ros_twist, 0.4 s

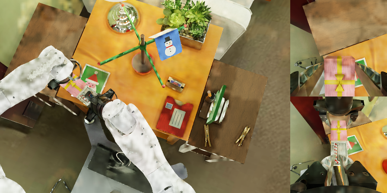R 376 228 116, 14 56 -81, 96 -27 -2, 17. L 427 390 82, 5 19 -98, 96 -26 0, 72. Camera 224 -60 1336, 20 9 -98, 39 -92 0

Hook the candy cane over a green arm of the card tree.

right_twist: {linear: {x: 0.003, y: 0.026, z: -0.013}, angular: {x: -0.05, y: -0.02, z: 0.00}}
right_gripper: {position: 0.017}
left_twist: {linear: {x: 0.000, y: -0.001, z: 0.000}, angular: {x: 0.00, y: 0.00, z: 0.00}}
left_gripper: {position: 0.031}
